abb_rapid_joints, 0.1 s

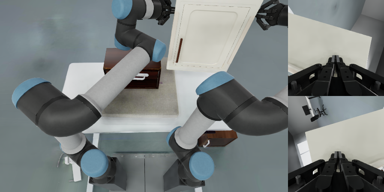R joints -236 -81 58 -43 -23 -3, 570 -449 609, 67 65 -36, -50 5 -86, 1. L joints -215 -85 85 -157 -106 -106, 597 -93 598, 57 -73 -37, 51 -4 86, 1. Camera -146 23 1050, 53 1 -85, 2 -100 1
T_ROB_R: MoveAbsJ [-236.4,-80.7,58.0,-43.4,-23.0,-3.4], vmax, fine, tool0;
T_ROB_R: g_MoveTo 1.4;
T_ROB_L: MoveAbsJ [-215.5,-85.2,84.5,-156.5,-105.6,-105.7], vmax, fine, tool0;
T_ROB_L: g_MoveTo 1.2;

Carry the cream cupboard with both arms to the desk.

T_ROB_R: MoveAbsJ [-238.5,-78.0,53.5,-39.1,-23.9,-6.6], vmax, fine, tool0;
T_ROB_R: g_MoveTo 0.5;
T_ROB_L: MoveAbsJ [-219.3,-83.5,82.2,-157.0,-103.1,-106.9], vmax, fine, tool0;
T_ROB_L: g_MoveTo 0.1;
